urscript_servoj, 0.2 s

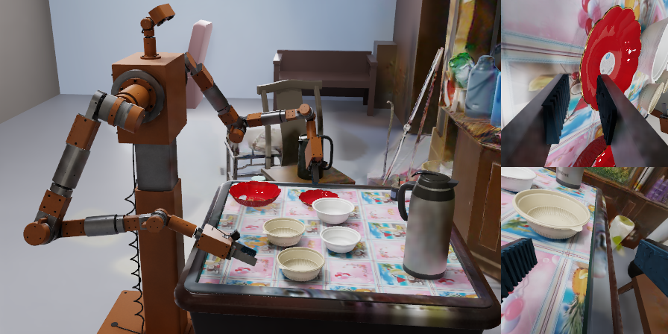R joints 68 -70 -85 -118 12 30 -8, 376 -391 86, 92 0 -40, 12 -95 28, 88. L joints -119 -70 108 -80 -62 86 -26, 568 312 57, 11 -62 -77, 13 -76 63, 23. Camera 518 -1777 871, -10 93 -34, 99 10 0
servoj([1.1884, -1.2228, -1.4759, -2.0630, 0.2048, 0.5212, -0.1374]) # right
rq_move(0) # right
servoj([-2.0848, -1.2148, 1.8821, -1.3985, -1.0904, 1.5071, -0.4571]) # left
rq_move(189) # left

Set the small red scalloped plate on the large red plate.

servoj([1.1880, -1.2206, -1.4766, -2.0570, 0.2055, 0.5158, -0.1368]) # right
servoj([-2.0813, -1.2407, 1.9003, -1.3758, -1.0594, 1.4843, -0.4684]) # left
rq_move(193) # left
